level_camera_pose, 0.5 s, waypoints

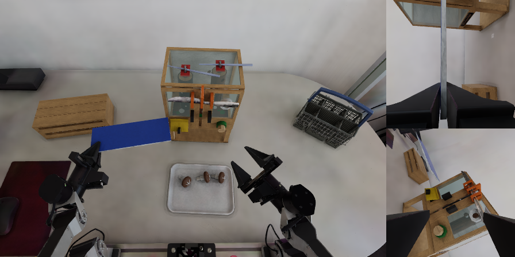R 151 587 257, -65 -8 76, 40 -88 24, 77. L -310 619 313, 20 3 98, 0 100 -3, 6. Camera 848, 1 85 52, 100 -1 0
R538647314435492576540412524077 L423655328520503598500600497006

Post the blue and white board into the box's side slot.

R533647315428497570511401507078 L461649319521502598500600498000
